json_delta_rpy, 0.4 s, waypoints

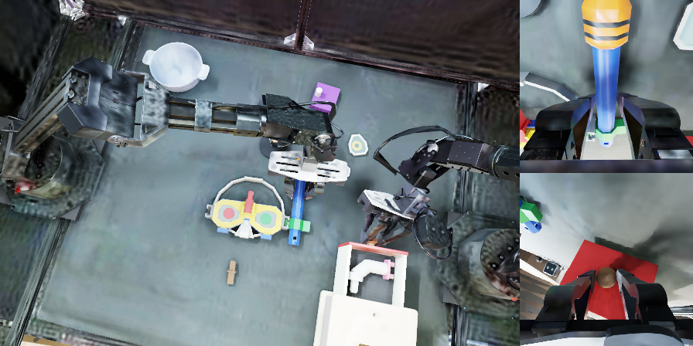R -8 -220 58, -72 25 -65, 2 -93 -37, 24. L 63 -67 21, -27 -2 -96, 7 -100 0, 21. Camera -101 -10 727, 26 5 -96, 21 -98 1

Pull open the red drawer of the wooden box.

{"right": {"position": {"x": -0.8, "y": -0.6, "z": 0.0}, "rotation": {"roll": 0.1, "pitch": -0.3, "yaw": 0.2}, "grip": 0.63}, "left": {"position": {"x": 2.0, "y": 0.4, "z": -2.0}, "rotation": {"roll": 0.1, "pitch": 0.0, "yaw": 0.0}, "grip": 0.00}}
